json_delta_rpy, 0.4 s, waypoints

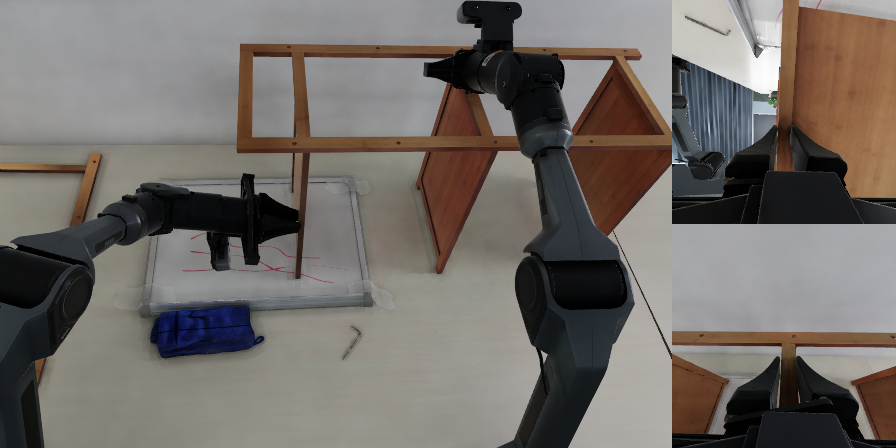R 565 -285 348, 82 3 -57, 3 -100 -1, 19. L 394 -16 171, 8 -96 -26, 100 8 1, 17. Camera -122 1 860, 59 -10 -80, -6 -99 8

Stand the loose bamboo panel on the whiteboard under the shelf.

{"right": {"position": {"x": 0.6, "y": 1.1, "z": -0.9}, "rotation": {"roll": -0.4, "pitch": -0.1, "yaw": 0.0}, "grip": 0.38}, "left": {"position": {"x": 0.0, "y": 0.1, "z": -0.9}, "rotation": {"roll": -0.4, "pitch": -0.1, "yaw": -0.1}, "grip": 0.34}}
